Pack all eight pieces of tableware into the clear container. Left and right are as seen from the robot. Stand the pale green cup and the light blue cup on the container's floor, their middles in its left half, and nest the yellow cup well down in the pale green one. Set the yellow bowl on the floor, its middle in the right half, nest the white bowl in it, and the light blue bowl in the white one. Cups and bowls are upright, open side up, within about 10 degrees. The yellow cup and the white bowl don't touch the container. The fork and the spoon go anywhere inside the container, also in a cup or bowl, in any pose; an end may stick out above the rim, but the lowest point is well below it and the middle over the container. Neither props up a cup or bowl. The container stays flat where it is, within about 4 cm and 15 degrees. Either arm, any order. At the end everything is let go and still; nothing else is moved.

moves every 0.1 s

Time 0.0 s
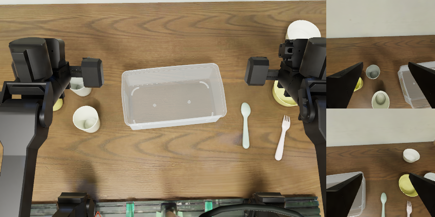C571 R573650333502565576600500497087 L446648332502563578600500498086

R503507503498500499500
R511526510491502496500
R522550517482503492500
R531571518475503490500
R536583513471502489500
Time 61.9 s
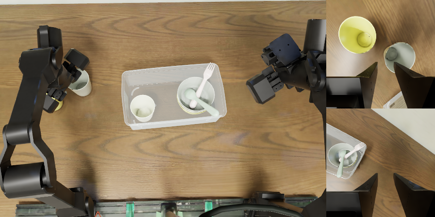C571 R572654329496585553584474548029 L430695333488597519553490584030

hold
hold
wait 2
L498511504
L496530509
L497536508
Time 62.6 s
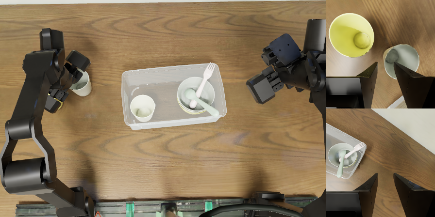C571 R572654329496585553584474548029 L429702335488597519553490584030

L498521504
L500505501
hold
hold
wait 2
L500500500500500500470
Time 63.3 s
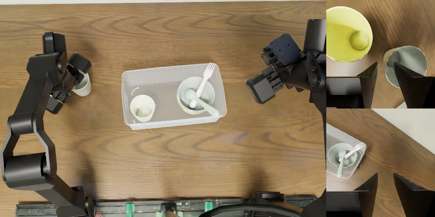C571 R572654329496585553584474548029 L429705336488597519553490584023

L500501500500501500470
L500500500500500500485
hold
hold
hold
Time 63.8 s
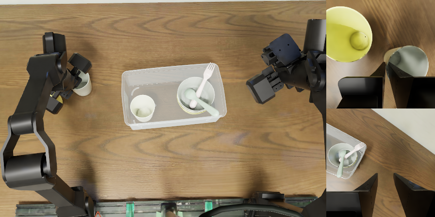C571 R572654329496585553584474548029 L429705336488597519553490584002

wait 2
L500476500
L499452499
L512442499501508500498
L526448498500516500498
L538453499500521500498
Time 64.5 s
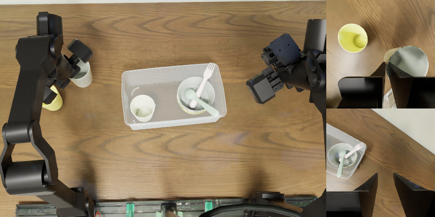C571 R572654329496585553584474548029 L435683336491597520564490576002

L542457498500521500498
L526476499500512500498
L509492500500504500498
hold
hold
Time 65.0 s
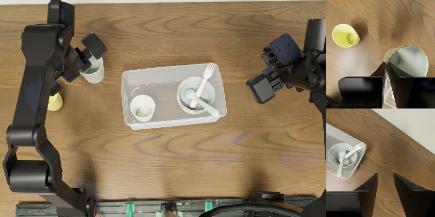C571 R572654329496585553584474548029 L444675336494597522575490566002

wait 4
L510500502500505500498
L536500506500518500498
L568499508500533500498
L591499504500544499498
L597500496500546499498
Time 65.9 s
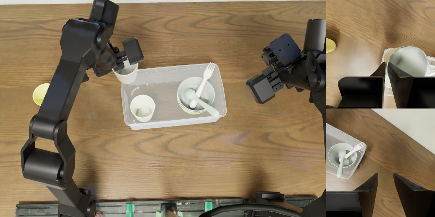C571 R572654329496585553584474548029 L472674338505597522596489524002

L584500489501540500498
L556500489501527500498
L523500495500511500498
L504500499
L499500500
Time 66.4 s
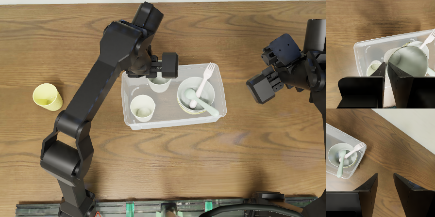C571 R572654329496585553584474548029 L491675335512597519599489493002

hold
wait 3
L500506502
L502523506
L505541510
L505555509
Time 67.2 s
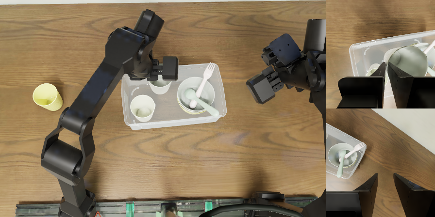C571 R572654329496585553584474548029 L492686337512597519599489493002

L503559505
L501551501
L500534499
L500514500
hold
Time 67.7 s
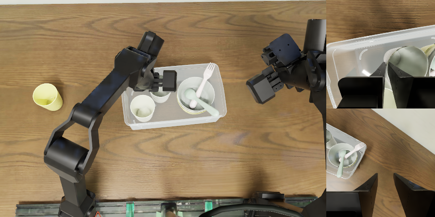C571 R572654329496585553584474548029 L492704337512597519599489493002

hold
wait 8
L500500500500500500528
L500500499500500500528
L500500500500500500522
hold
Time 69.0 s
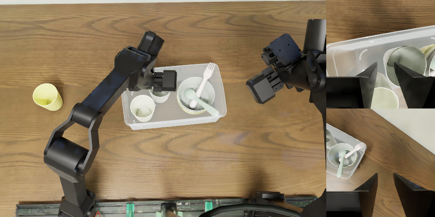C571 R572654329496585553584474548029 L492704337512597520599489493031

hold
hold
hold
L494477499
L488454499
L473447499
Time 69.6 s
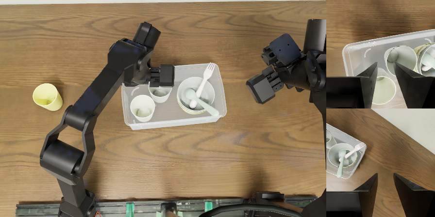C571 R572654329496585553584474548029 L488692337512597519599489494030

L461456497
L473476498
L491492499
L502501499
hold
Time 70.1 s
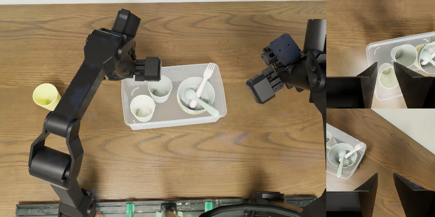C571 R572654329496585553584474548029 L480684337512597520599489493030

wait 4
L492501503500497501500
L469506508499488503500
L438512512498477506500
L413515510498469509500
L401515503497465510500
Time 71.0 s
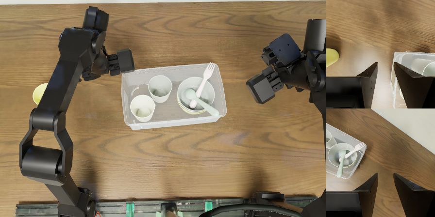C571 R572654329496585553584474548029 L454688341497598519597498526030

L399516494496463510500
L408513486497466509500
L427511481497473507500
L455507486498483505500
L482502494499493502500
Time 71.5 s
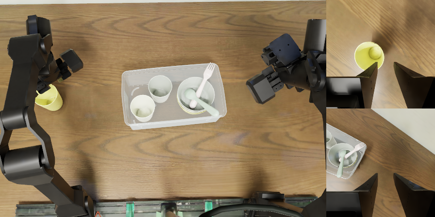C571 R572654329496585553584474548029 L419693335479597508575511566030

L497500499
hold
hold
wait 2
L498510501
L493529503
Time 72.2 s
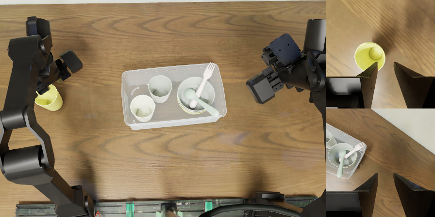C571 R572654329496585553584474548029 L418696335479597508574511566030

L491534503
L495520501
L499504501
hold
hold
hold
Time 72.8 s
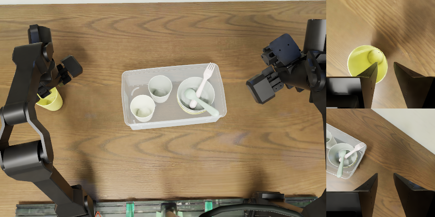C571 R572654329496585553584474548029 L416703335479597508574511566030

L500500500500500500470
L500500500500500500470
L500500500500500500485
hold
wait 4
L500476500
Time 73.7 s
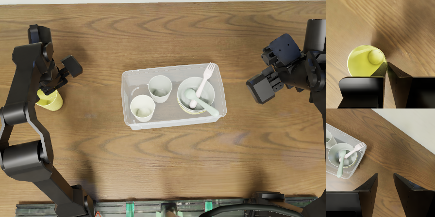C571 R572654329496585553584474548029 L416702336479597508574511566001

L500452499
L512443496
L525448492
L537454492
L540458490502500500499
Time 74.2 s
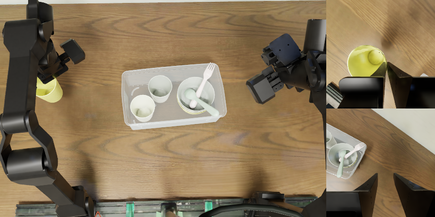C571 R572654329496585553584474548029 L427677333479597509575511566001

L525476493
L508492498
L498500500
hold
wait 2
L505500501500501500499
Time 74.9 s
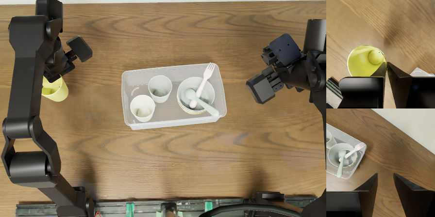C571 R572654329496585553584474548029 L431672332479597510575510566001

L519500502500507500499
L539500503500513500499
L557501501499519501499
L569501497499524501499
L576501491499527501499
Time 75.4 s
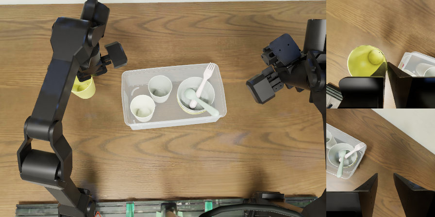C571 R572654329496585553584474548029 L456673332481597515591511541001

L579502483499527501499
L576502477499527501499
L568502472499525501499
L557500472500522501499
L542501476500516501499
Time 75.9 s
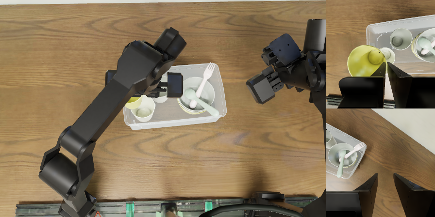C571 R572654329496585553584474548029 L490673320488597521599512499001

L525500485500510500499
L509500494500504500499
hold
hold
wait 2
L501507501
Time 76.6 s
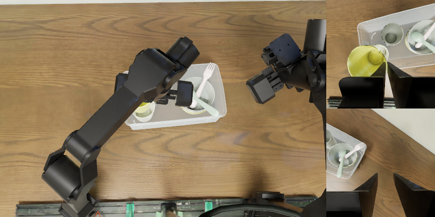C571 R572654329496585553584474548029 L494674318489597522599513493001

L504523504
L506542506
L504553505
L501551502
L500535499
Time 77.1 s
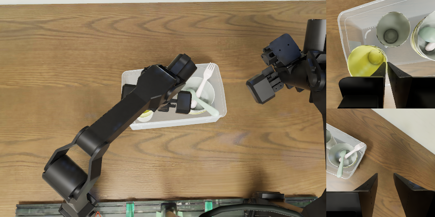C571 R572654329496585553584474548029 L495694319489597522599513493001

L500515499
L500503500
hold
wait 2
L500500500500500500529
L500500501500500500529
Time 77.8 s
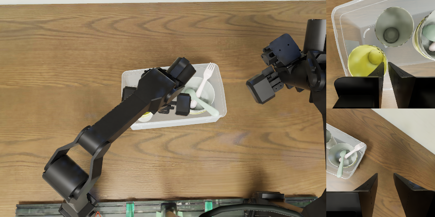C571 R572654329496585553584474548029 L495696319489597522599513493018

L500500500500500500522
hold
hold
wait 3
L496480500
L493461500
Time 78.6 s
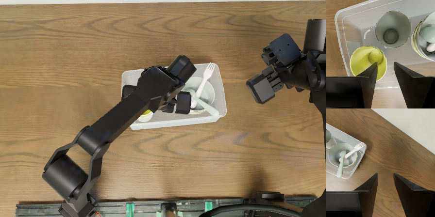C571 R572654329496585553584474548029 L495691319489597522599513493030

L480455502
L468463503
L463467505
L464466504
L479479502
